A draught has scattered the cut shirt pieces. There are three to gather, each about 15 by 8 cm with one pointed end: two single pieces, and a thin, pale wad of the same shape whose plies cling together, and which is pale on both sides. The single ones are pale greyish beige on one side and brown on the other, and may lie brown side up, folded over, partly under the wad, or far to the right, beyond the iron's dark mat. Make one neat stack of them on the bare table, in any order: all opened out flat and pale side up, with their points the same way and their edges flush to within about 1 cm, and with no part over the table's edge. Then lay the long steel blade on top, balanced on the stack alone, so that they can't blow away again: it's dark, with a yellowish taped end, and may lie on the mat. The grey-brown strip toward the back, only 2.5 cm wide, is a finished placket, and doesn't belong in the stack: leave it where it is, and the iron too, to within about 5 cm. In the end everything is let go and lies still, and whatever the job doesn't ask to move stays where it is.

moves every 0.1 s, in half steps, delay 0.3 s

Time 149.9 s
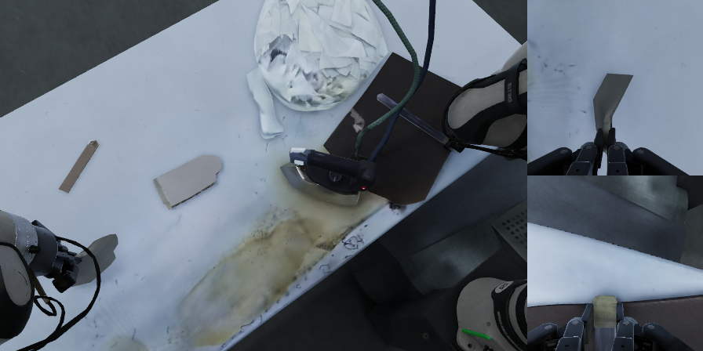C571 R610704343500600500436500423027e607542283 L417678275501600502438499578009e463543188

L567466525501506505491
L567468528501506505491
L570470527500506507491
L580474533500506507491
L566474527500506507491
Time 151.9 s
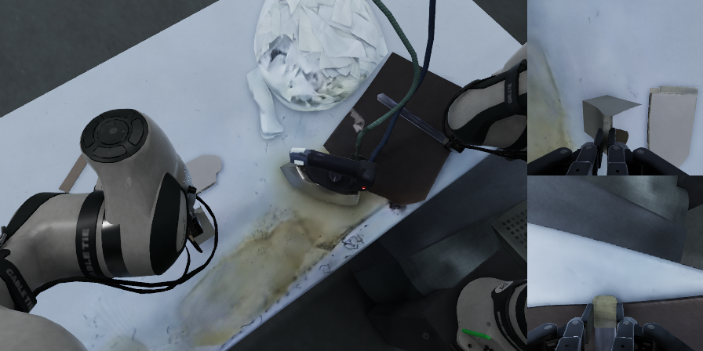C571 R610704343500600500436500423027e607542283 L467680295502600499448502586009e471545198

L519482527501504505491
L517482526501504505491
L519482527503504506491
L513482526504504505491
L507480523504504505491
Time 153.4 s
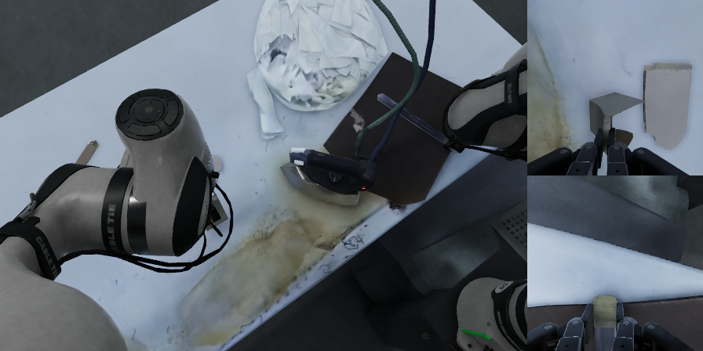C571 R610704343500600500436500423027e607542283 L473679301500600500452500587009e472547202

L498498496
L498498496
L498498496
L498498496
L498498496
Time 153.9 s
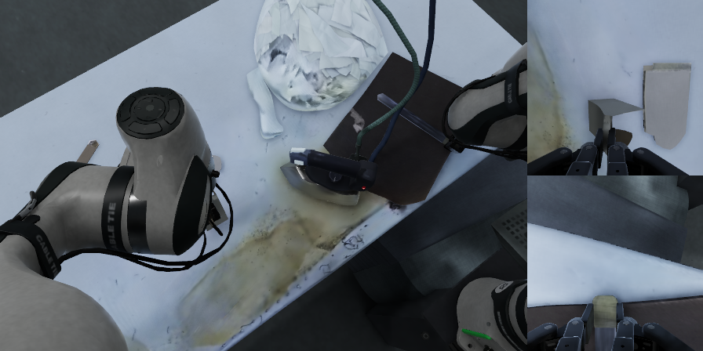C571 R610704343500600500436500423027e607542283 L473679301500600500452500587009e472547202

L498498496
L498498496
hold
hold
hold
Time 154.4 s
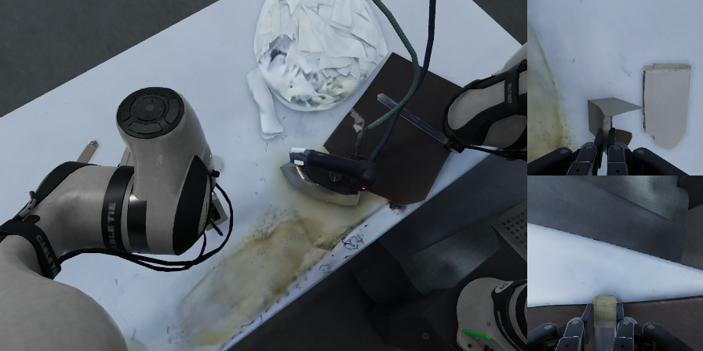C571 R610704343500600500436500423027e607542283 L473679301500600500452500587009e472547202

L499502497
L500502496
hold
hold
hold
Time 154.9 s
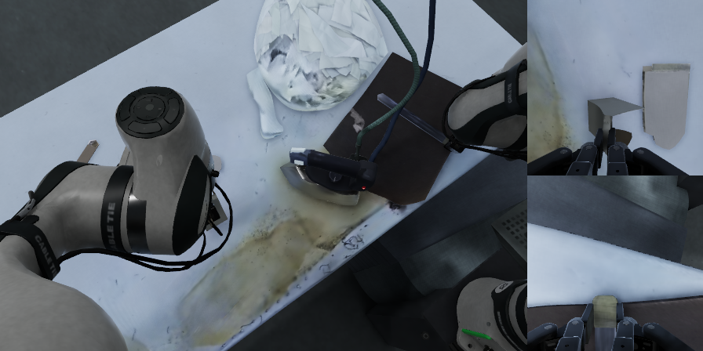C571 R610704343500600500436500423027e607542283 L473678301500600500452500587009e472546201

hold
hold
hold
hold
hold
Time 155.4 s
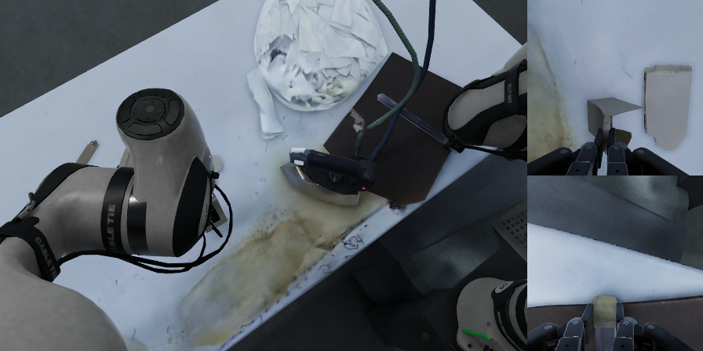C571 R610704343500600500436500423027e607542283 L473678301499600499452500587009e472546201

hold
hold
hold
hold
hold
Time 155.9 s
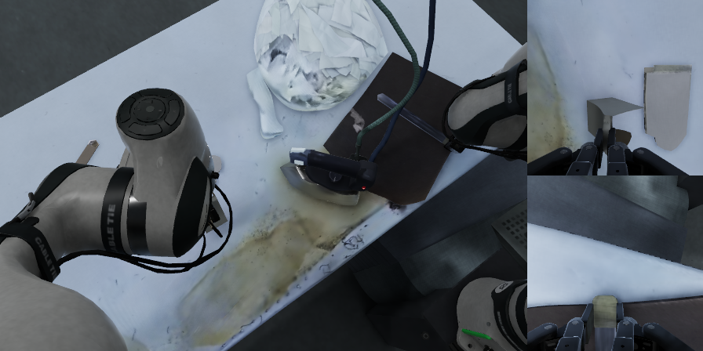C571 R610704343500600500436500423027e607542283 L473678301499600499452500587009e472546201

hold
hold
hold
hold
hold
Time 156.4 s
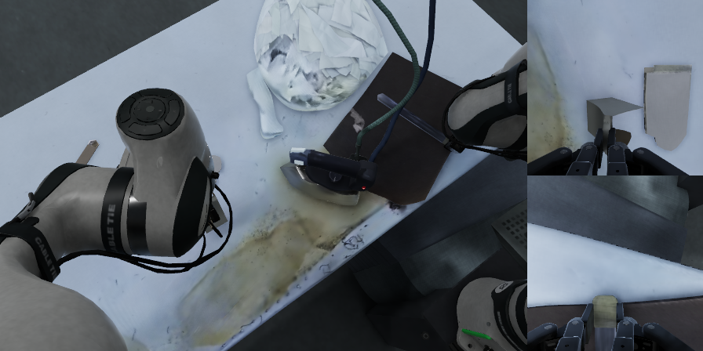C571 R610704343500600500437500423027e607542283 L473678301499600499452500587009e472546201

hold
hold
hold
hold
hold
hold
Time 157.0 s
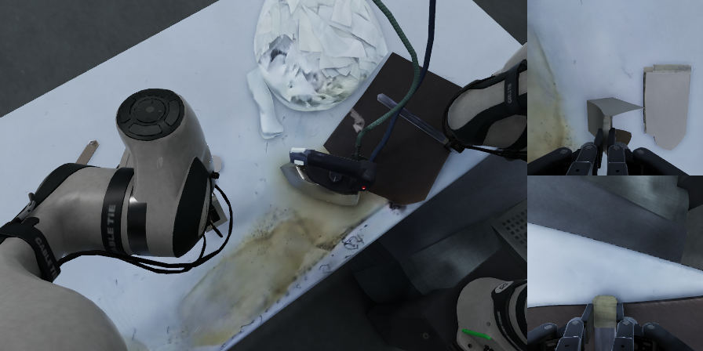C571 R610704343500600500437500423027e607542283 L473678301499600500452500587009e472546201

hold
hold
hold
hold
hold
hold
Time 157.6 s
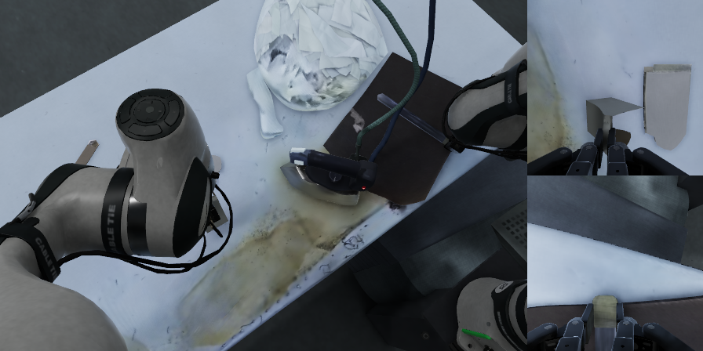C571 R610704343500600500437500423027e607542283 L473678301499600500451500587009e472546201

hold
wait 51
L495502474
L492502447
L486500420
L482494404
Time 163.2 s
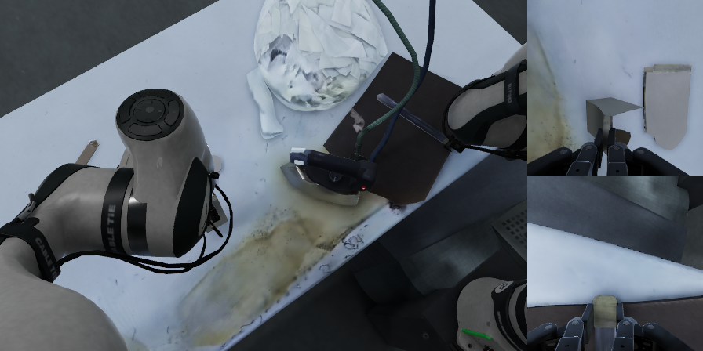C571 R610704343500600500437500423027e607542283 L473678301500600500451500587009e472546201

L481488401
L485486403
L494492431
L500498456
L507508488
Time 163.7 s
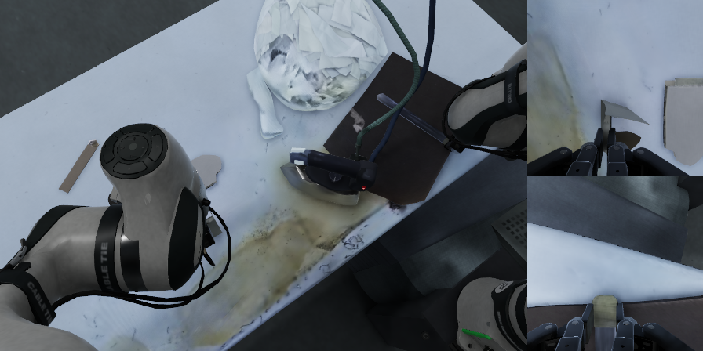C571 R610704343500600500437500423027e607542283 L472681291502600499451502587009e474543197

L514516513
L515524530
L519532543
L519536555
L515538562
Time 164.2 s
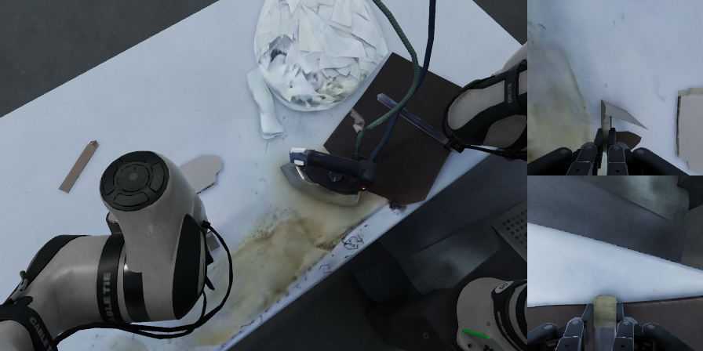C571 R610704343500600500437500423027e607542283 L471682284501600500452501588009e477541193

L510538566
L507540567
L505542568
L503542567
L501544566
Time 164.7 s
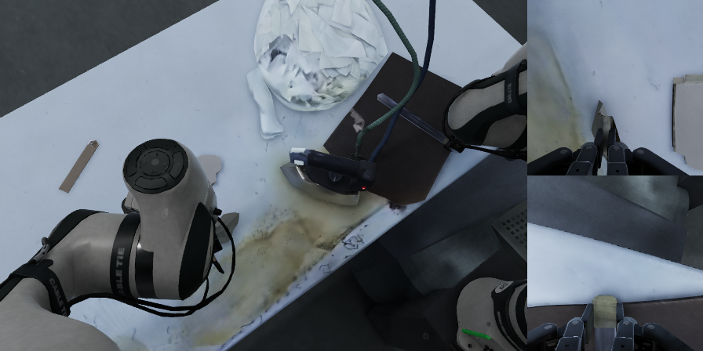C571 R610704343500600500437500423027e607542283 L474687291500600500453500588009e473545200

L500544563
L498544559
L497540554
L496534546499494502491
L495524536500494504491
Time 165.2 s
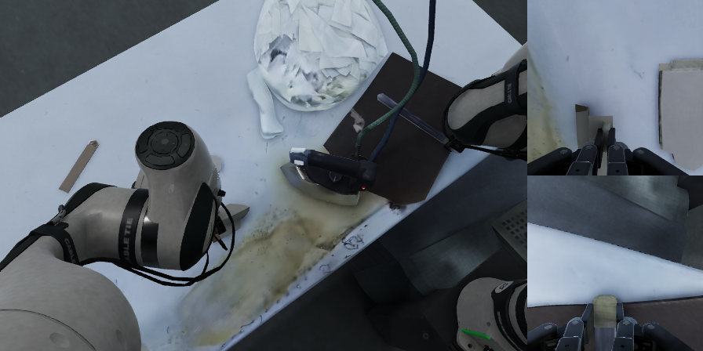C571 R610704343500600500437500423027e607542283 L475694300501600500453500588009e469552209

L495520532500496504491
L495516529500496504491
L496514527500496504491
L496516527499496506491
L496516527499496506491
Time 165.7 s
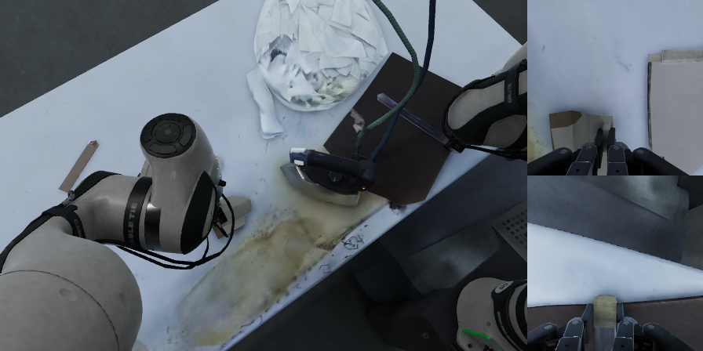C571 R610704343500600500437500423027e607542283 L475699305502600500453501588009e466557215

L497516526499496506491
L495512520499496506491
L495510516499496506491
L493506512499496506491
L493504512499496506491
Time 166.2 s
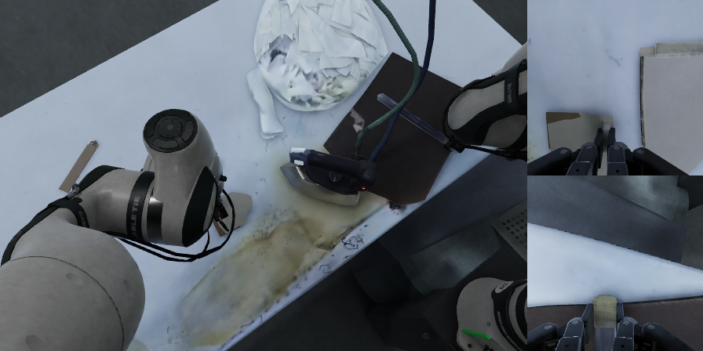C571 R610704343500600500437500423027e607542283 L475701308502600500453501588009e466559217

L494502510499496506491
L494502510499496506491
L498502508498496503491
L498502503
hold
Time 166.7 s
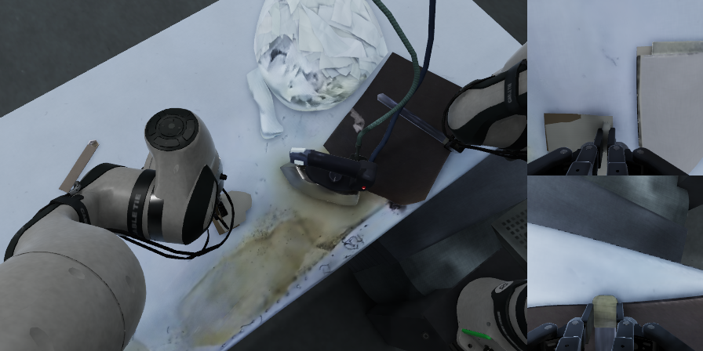C571 R610704343500600500437500423027e607542283 L475702309502600501453500588009e466560218

hold
hold
hold
hold
hold
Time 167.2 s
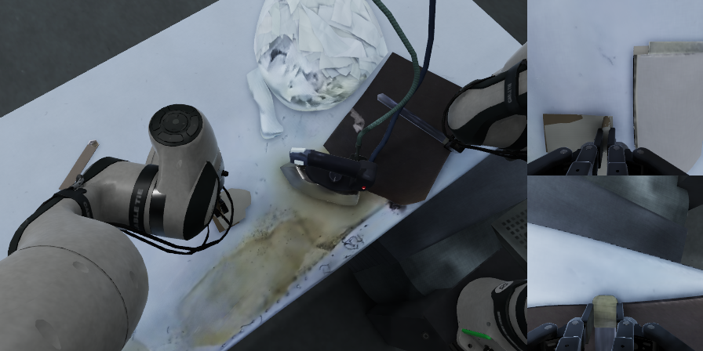C571 R610704343500600500437500423027e607542283 L474703310500600500451500587009e466561219

L501498498500500500517
L501498498500500500517
L501498498500500500517
L501498498500500500507
hold
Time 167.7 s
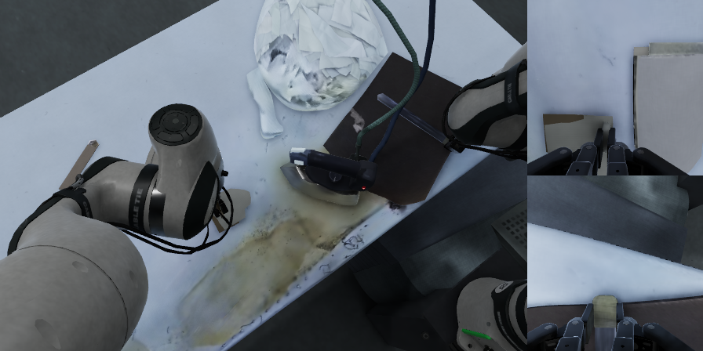C571 R610704343500600500437500423027e607542283 L474703310500600500451500587014e466561219

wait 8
L506482501500512500500
L511468502502524501500
L516466505503540499500
L516468505503550499500
L515476502503556499500
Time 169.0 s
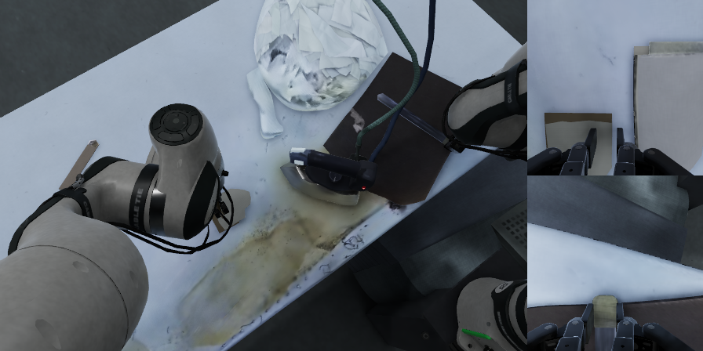C571 R610704343500600500437500423027e607542283 L475702310500600500452500588025e466561219

L513484501503560499500
L513488501504562498500
L515490502504562498500
L516492500504562498500
L518496501504562498500
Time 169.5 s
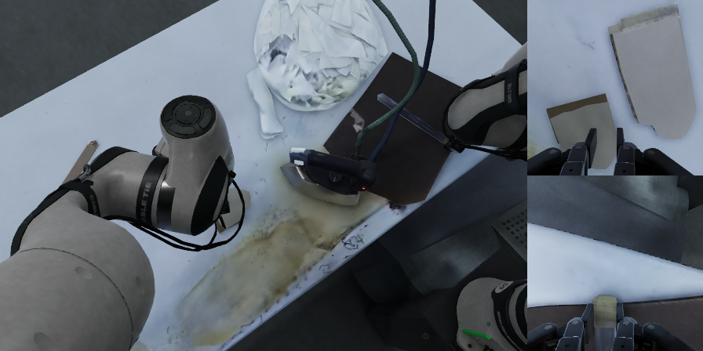C571 R610704343500600500437500423027e607542283 L479698312500600501480499598025e467560217

L519498499504562498505
L521502500504562498505
L521504500504562498500
L521506503504562498500
L523510504504562498500
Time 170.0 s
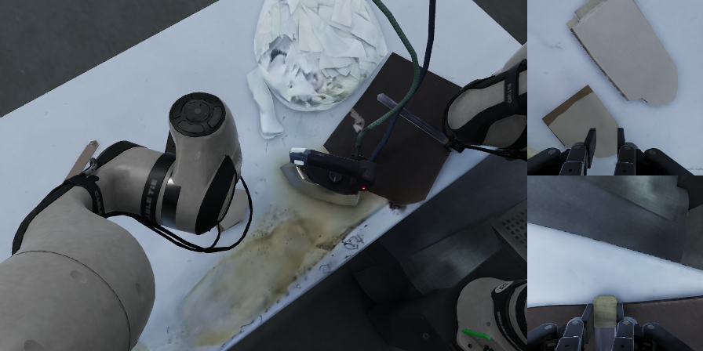C571 R610704343500600500437500423027e607542283 L483696313500600503516497599028e466559217

L525510505502562497500
L524512507503562495500
L525512508505560496500
L522512510505558496500
L521512512505554496500
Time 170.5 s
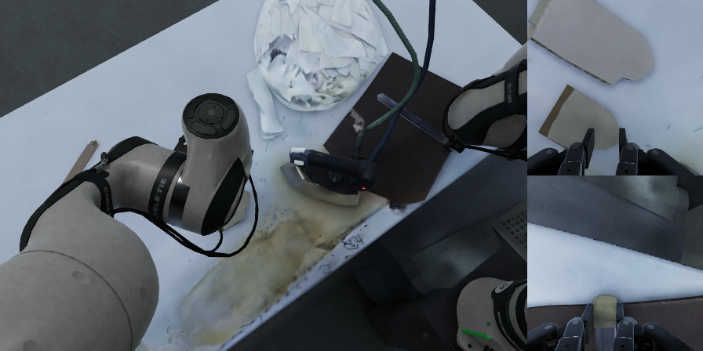C571 R610704343500600500437500423027e607542283 L487696313500600504550496586030e465560217

L518512513505546496500
L520510514506544494500
L520510517506546494500
L518510517504542493500
L513508517504530493500
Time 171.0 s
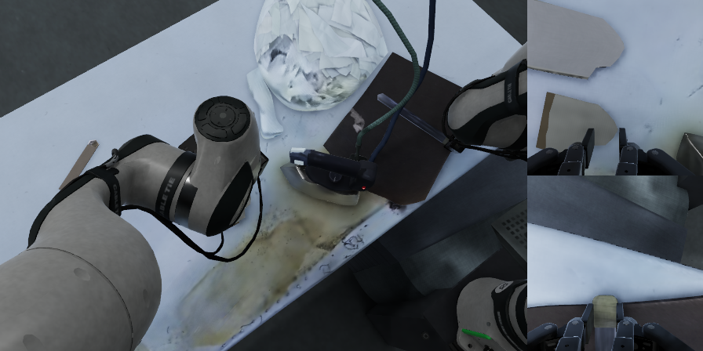C571 R610704343500600500437500423027e607542283 L490697313501600505574496567030e464561218

L509508517504518493500
L505506515504510493500
L505506515504508493500
L505504515504506493500
L505506515504506493500
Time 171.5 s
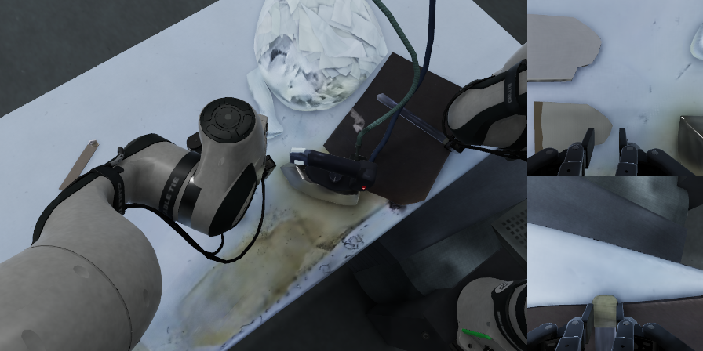C571 R610704343500600500437500423027e607542283 L492697313502600505585496553030e463562218

L504506514504506493500
L505506512503504495500
L504504509
L504502505
hold
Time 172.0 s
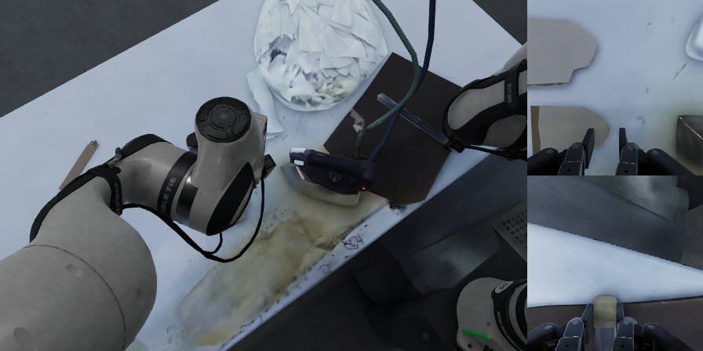C571 R610704343500600500437500423027e607542283 L492698314504600506586494550030e462563218

hold
hold
L498498499
L497498498
L497498498
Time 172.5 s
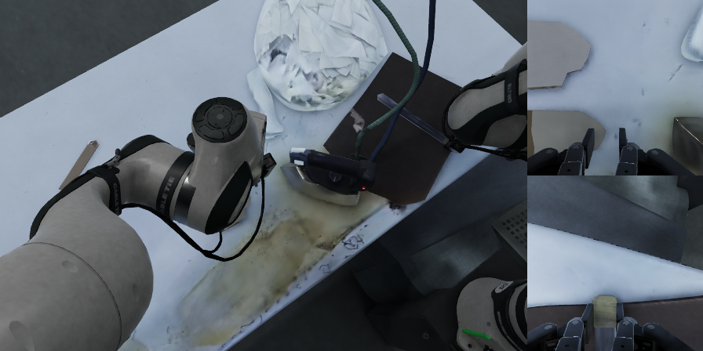C571 R610704343500600500437500423027e607542283 L493698315505600507586492550030e461564219

L497498498
L497498498
L497498498
L498510492497498501500
L498518487495498501500
L498526483495498501500
L500530479493500500500
L503532479493500500500
L503530479493500500500
L500530479495500501500
L499528481494500503500
L501524482495500501500
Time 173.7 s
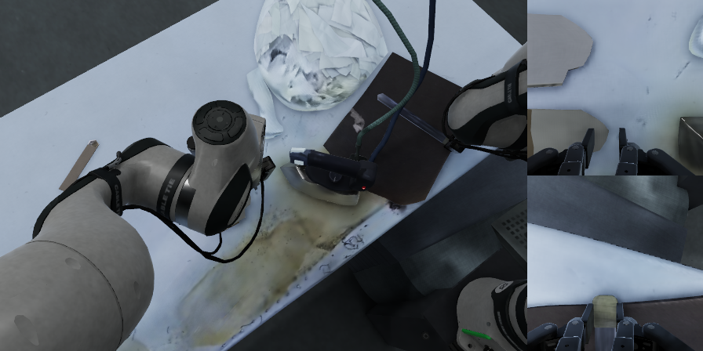C571 R610704343500600500437500423027e607542283 L493701314505600505586493550030e461565220

L502520485
L501516487
L500514488496498502469
L502512489496498502469
L502510489496498502473
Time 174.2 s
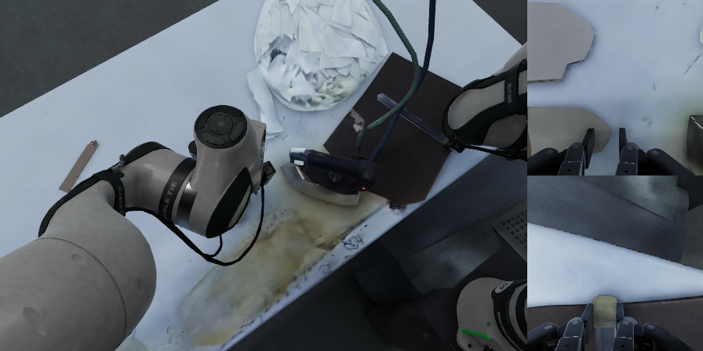C571 R610704343500600500437500423027e607542283 L493704312505600503587494550030e460566221

L502510489496498502482
L501510491496498502485
L501508491497498501485
L500508493497498501485
L500506493
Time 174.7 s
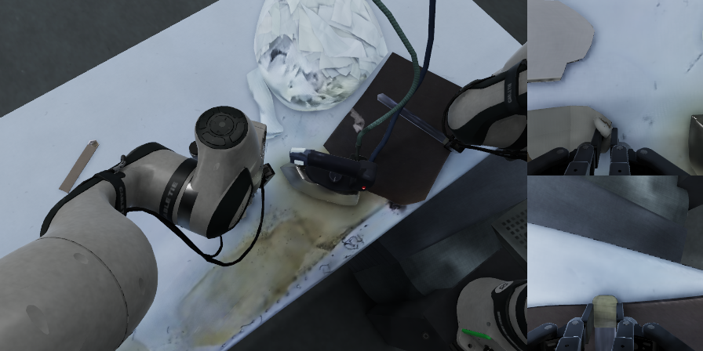C571 R610704343500600500437500423027e607542283 L493704312505600503587494550014e461566221

L500506493
L500506493
L500506493
L500506493
L500506493
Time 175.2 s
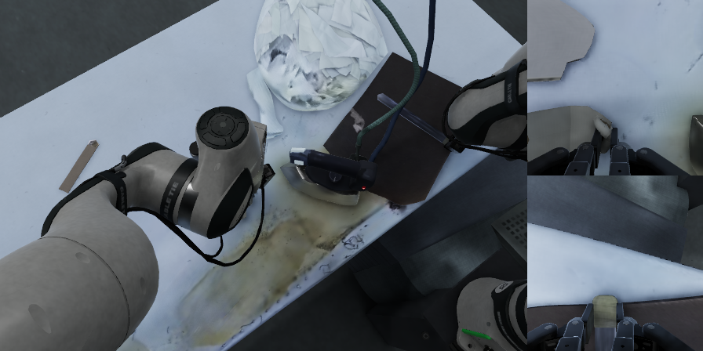C571 R610704343500600500437500423027e607542283 L493704312505600503586494550014e461566221

L500506493
L500506493
L500506493
L500506493
L500506493
L500506493
L500506493
L500506493
L500506493
L500506493
L500506493
L496484491
L493460489
L486434485
L481408482
L471386478499502502490
L465376473
L462374466500506504490
L464376463500506504490
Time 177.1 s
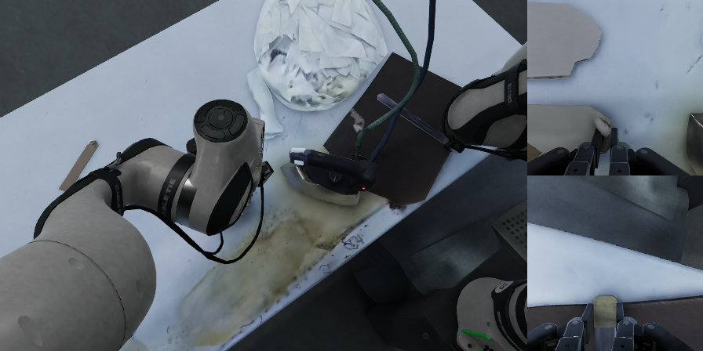C571 R610704343500600500437500423027e607542283 L492699312504600501585496552014e461563219

L465380461498506503490
L465382461498506503490
L459390462498506503490
L453400466500506504490
L440414467501506503490
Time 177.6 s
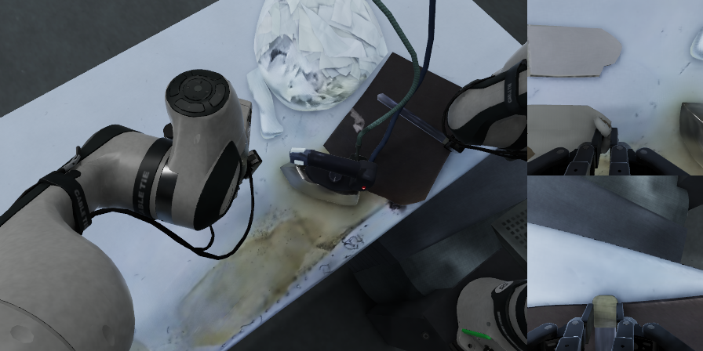C571 R610704343500600500437500423027e607542283 L486680309502600500585498552014e465553208

L429426470500506500490
L417446472500506500490
L409462477501506498490
L423476481501506498490
L421484484499506497490
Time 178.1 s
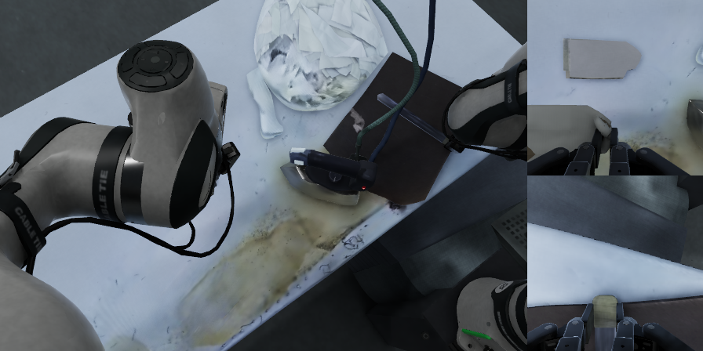C571 R610704343500600500437500423027e607542283 L475665306499600500585501552014e469546199

L419486488499506497490
L424484491500506496490
L419482497502506497490
L415482499502506497490
L422482503503506495490
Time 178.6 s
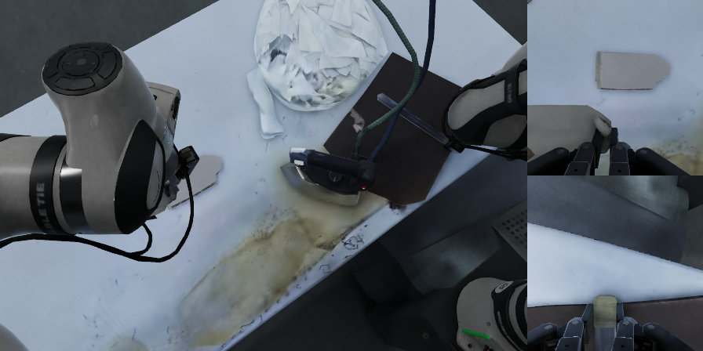C571 R610704343500600500437500423027e607542283 L461664303498600499585502552014e467545196

L419484504501508494490
L420486506501508494490
L426490508501506494490
L447492511501506494490
L456494512501506494490
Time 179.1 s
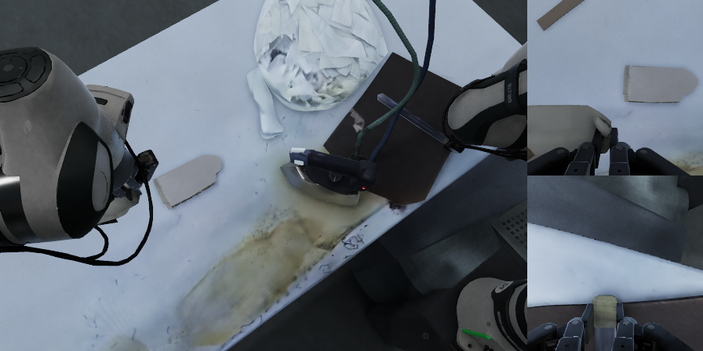C571 R610704343500600500437500423027e607542283 L443663301497600499585503552014e464545195

L461494512501508494490
L461492512501508494490
L462492510501508494490
L464492509502508497490
L469492510502508497490
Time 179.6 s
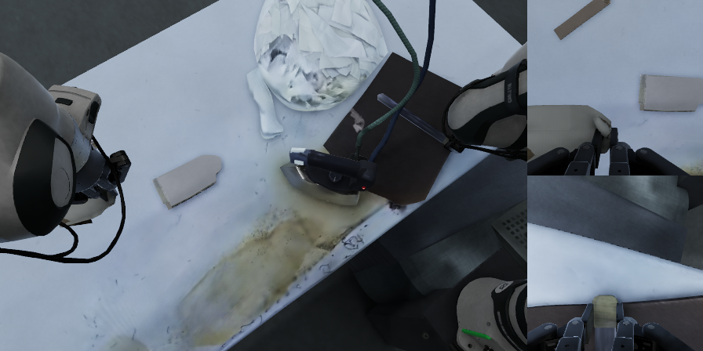C571 R610704343500600500437500423027e607542283 L433663301498600499585502553014e461547195

L472492509502508497490
L473490510502508497490
L472492509502508497490
L476492509502506497490
L482492508502506497490
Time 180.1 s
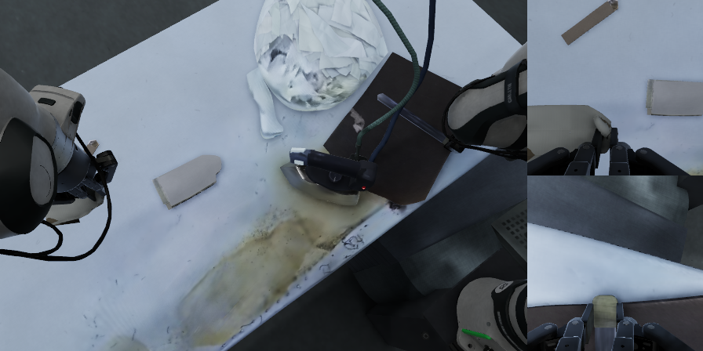C571 R610704343500600500437500423027e607542283 L429663301499600499585501552014e459548195

L486492508502508497490
L489492507501508498490
L490492508501508498490
L490492508502508497490
L493492508502506497490
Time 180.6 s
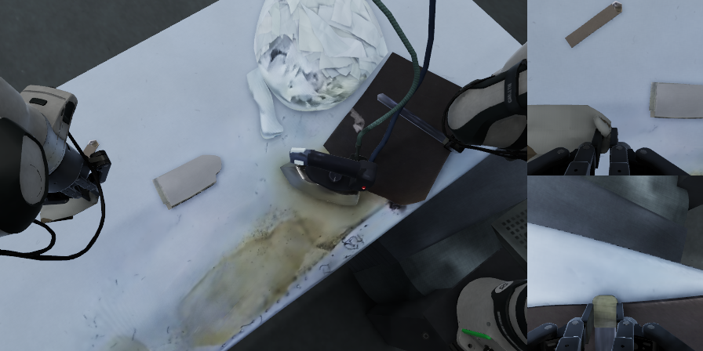C571 R610704343500600500437500423027e607542283 L426663301499600500585501552013e458548196

L497496505
L502498504
L505498503
L506500501
L504498500
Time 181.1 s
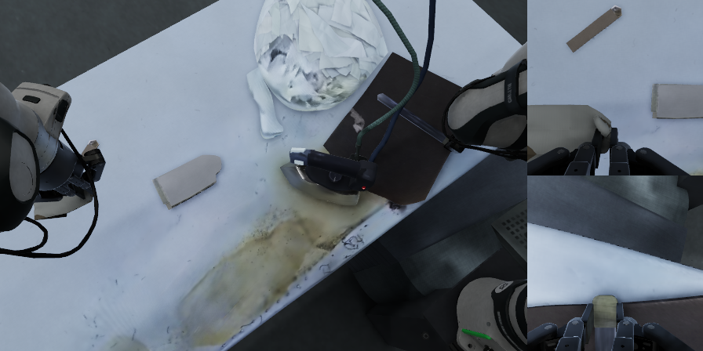C571 R610704343500600500437500423027e607542283 L424662302499600500587501550013e457549196

hold
hold
hold
hold
hold
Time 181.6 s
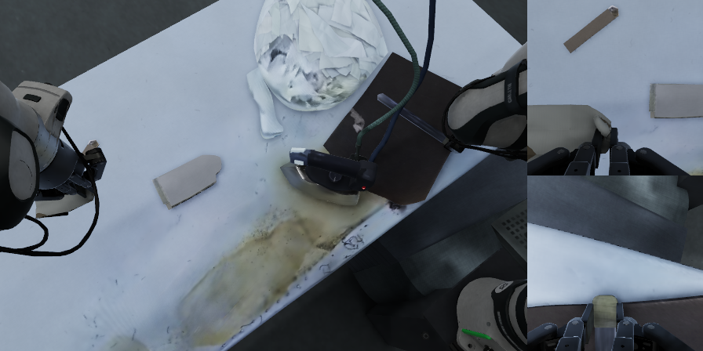C571 R610704343500600500437500423027e607542283 L425662302500600500587500549013e456549196

hold
L501530498
L501560498
L501576498
L497598501
L495608504
L496602507501498505490
L498602508503498506490
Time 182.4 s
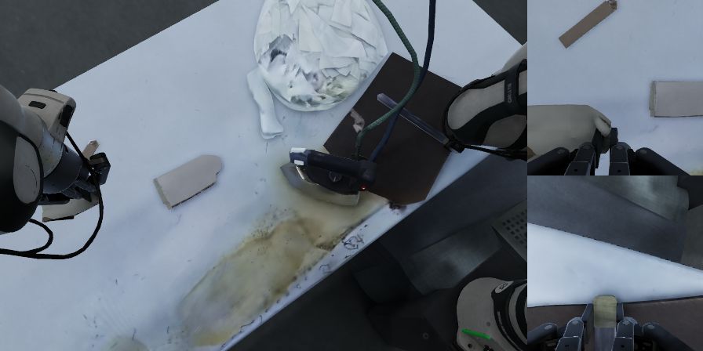C571 R610704343500600500437500423027e607542283 L426665301502600499587498549013e455550196

L497602510502498508490
L497594510502498508490
L498594508502496508490
L498588508505496507490
L495568509505496507490
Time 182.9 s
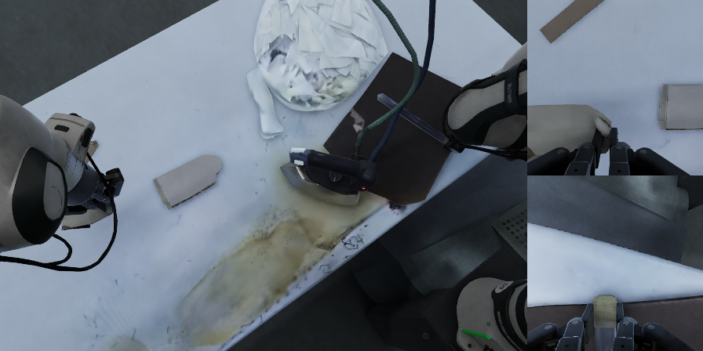C571 R610704343500600500437500423027e607542283 L425683301504600498587498548013e449556202

L495560509505498507490
L495552509505498507490
L494538510504498509490
L496532511504498509490
L496528511502498508490
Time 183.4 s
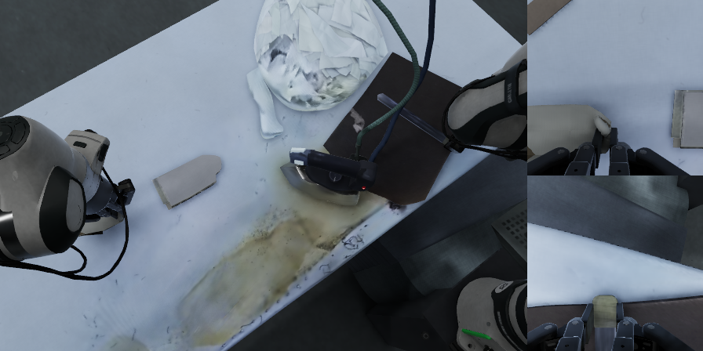C571 R610704343500600500437500423027e607542283 L426698301504600498587498549013e445563206

L495520513505498507490
L495516513505498507490
L492512514505498507514
L493510512503498506514
L493510512502498508514
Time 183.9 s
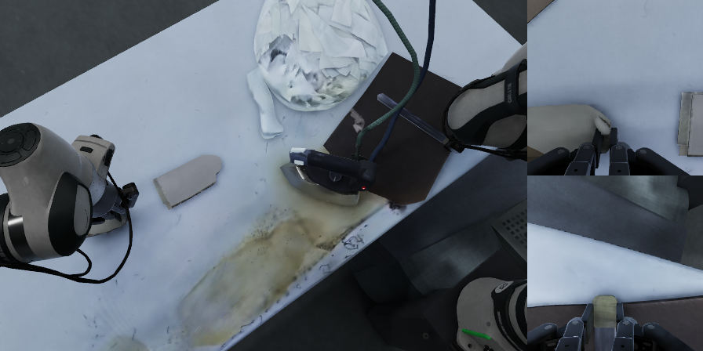C571 R610704343500600500437500423027e607542283 L426701300504600498587498549013e444565208

L493510512502498508506
L497510510503498506500
L499508506
L498504503
hold
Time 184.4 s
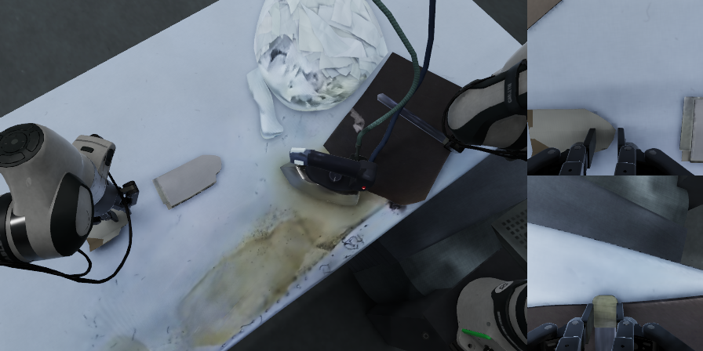C571 R610704343500600500437500423027e607542283 L425702301501600499587499549027e445565209

hold
hold
hold
hold
hold
